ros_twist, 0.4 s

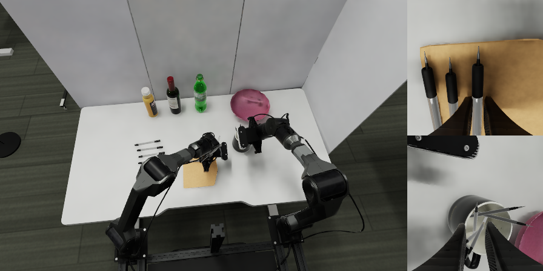R 343 -179 164, 30 33 -89, 93 9 35, 17. L 321 -5 23, 12 10 -99, -99 5 -11, 10. Camera -133 16 1063, 49 -2 -87, -8 -100 -2

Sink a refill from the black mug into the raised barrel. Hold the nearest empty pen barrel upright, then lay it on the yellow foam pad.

right_twist: {linear: {x: 0.016, y: 0.014, z: -0.032}, angular: {x: 0.00, y: 0.02, z: -0.03}}
right_gripper: {position: 0.017}
left_twist: {linear: {x: -0.003, y: 0.011, z: 0.032}, angular: {x: 0.00, y: -0.01, z: 0.00}}
left_gripper: {position: 0.023}
